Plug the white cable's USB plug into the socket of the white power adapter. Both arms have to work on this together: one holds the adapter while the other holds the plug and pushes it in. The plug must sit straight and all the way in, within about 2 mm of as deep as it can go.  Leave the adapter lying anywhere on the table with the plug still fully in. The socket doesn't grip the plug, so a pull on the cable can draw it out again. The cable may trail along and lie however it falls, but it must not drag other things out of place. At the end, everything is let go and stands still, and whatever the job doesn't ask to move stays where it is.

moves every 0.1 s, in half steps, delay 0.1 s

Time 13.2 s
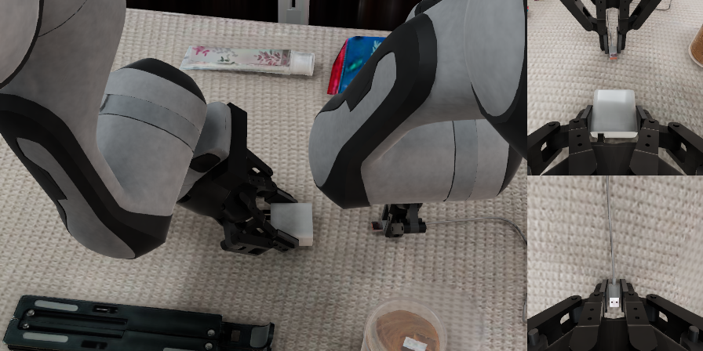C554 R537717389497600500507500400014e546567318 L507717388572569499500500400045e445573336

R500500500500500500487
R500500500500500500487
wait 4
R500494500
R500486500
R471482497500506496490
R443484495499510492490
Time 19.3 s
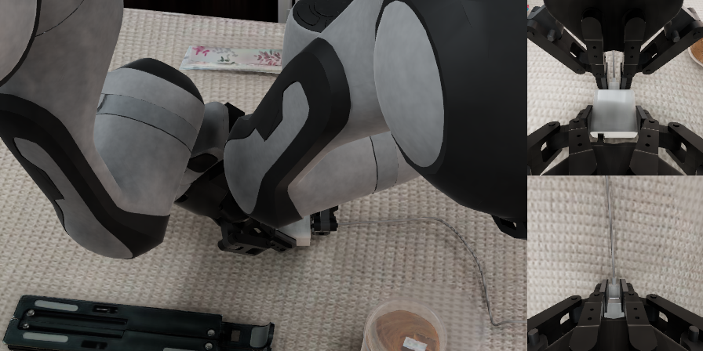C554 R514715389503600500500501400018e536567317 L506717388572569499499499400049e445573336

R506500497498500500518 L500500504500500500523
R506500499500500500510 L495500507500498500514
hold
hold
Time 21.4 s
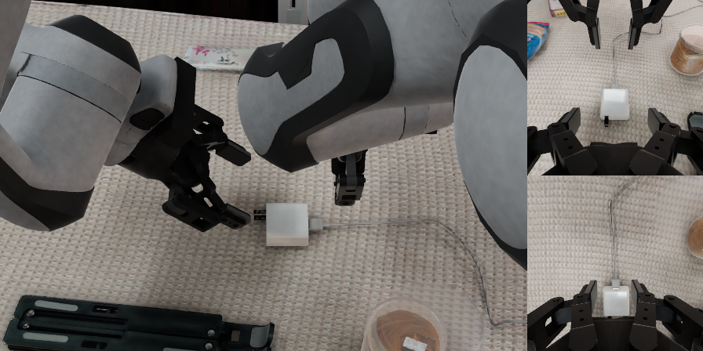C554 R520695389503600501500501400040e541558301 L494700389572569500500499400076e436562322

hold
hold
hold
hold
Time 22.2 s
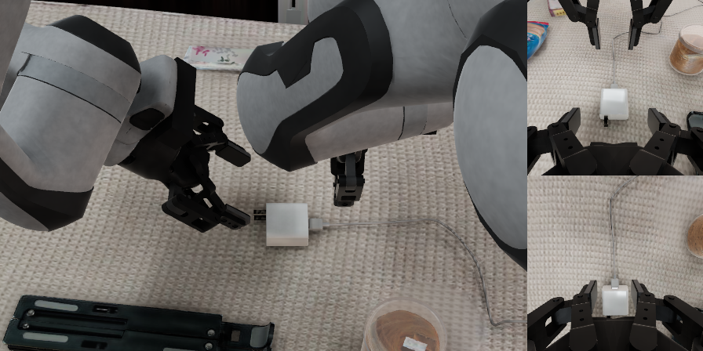C554 R520695389503600501500501400040e541558301 L494700388572569499500499400076e436562322

hold
hold
hold
hold
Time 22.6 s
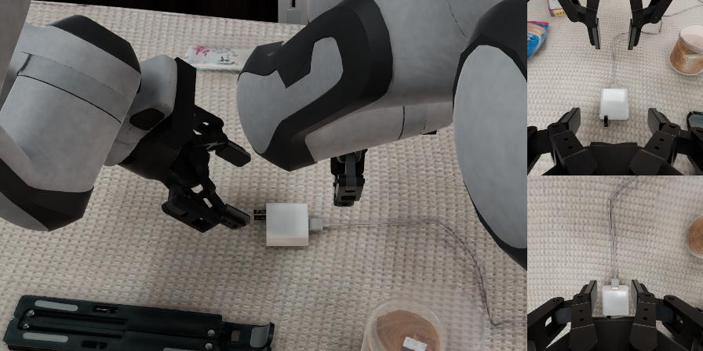C554 R520695389503600501500501400040e541558301 L494700388572569499500499400076e436562322

hold
hold
hold
hold
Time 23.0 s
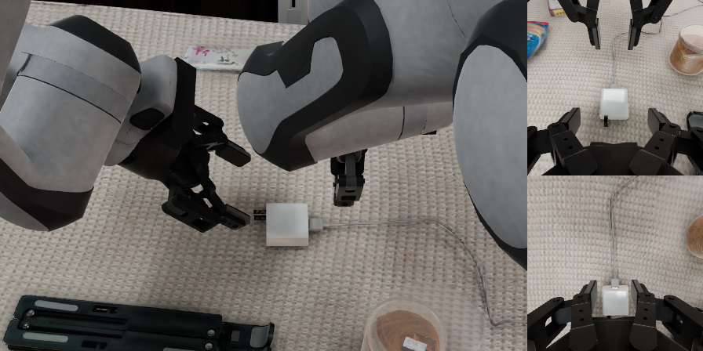C554 R520695389503600501500501400040e541558301 L494700388572569499500499400076e436562322

done
